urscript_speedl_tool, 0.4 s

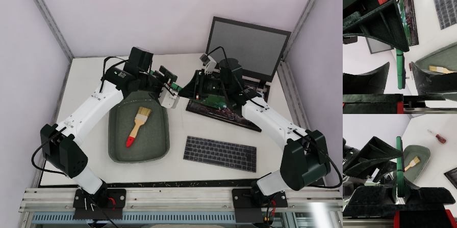R 16 692 504, -88 27 40, 46 72 51, 18. L -23 686 534, 75 61 24, -40 72 -57, 65. Camera 958, -3 86 51, 100 3 0

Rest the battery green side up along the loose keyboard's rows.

speedl(in_tool([0.000, 0.000, 0.000, 0.00, 0.00, 0.00]), a=5) # right
rq_move(255) # right
speedl(in_tool([-0.004, 0.000, 0.001, 0.00, -0.02, -0.01]), a=5) # left
rq_move(62) # left
